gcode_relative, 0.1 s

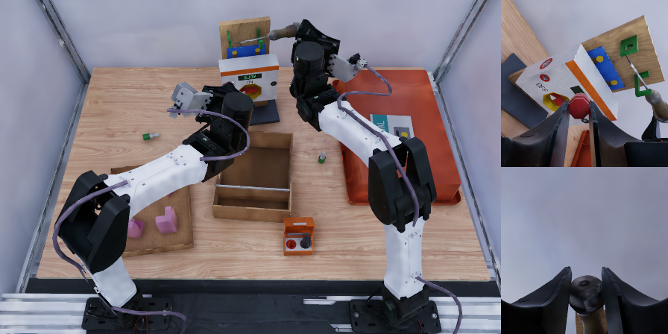R 597 -110 311, 96 -29 -1, -1 3 -100, 31. L 454 82 264, 94 31 -14, 28 -46 84, 18. Camera -164 10 947, 51 2 -86, 1 -100 -1

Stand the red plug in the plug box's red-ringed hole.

T1 G91 G1 X0.0 Y0.4 Z0.7 A0.0 B0.0 C0.0 S25.6
T2 G91 G1 X-1.0 Y2.1 Z0.0 A0.0 B0.0 C0.0 S0.0
